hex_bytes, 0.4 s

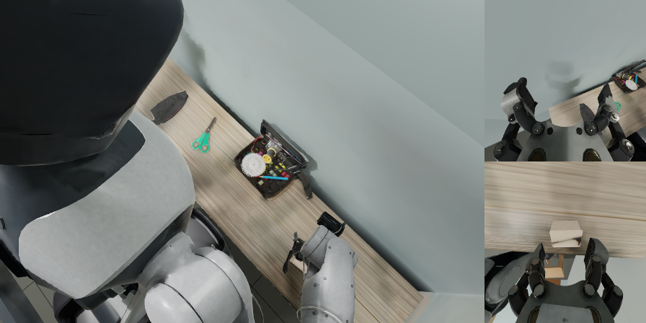R 183 926 47, 0 100 0, 78 0 -63, 79. L -286 638 714, 90 25 35, 36 1 -93, 121. Camera 994, 0 94 35, 100 0 0

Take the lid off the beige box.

80A7FF8838058038085B1800800800800800800000
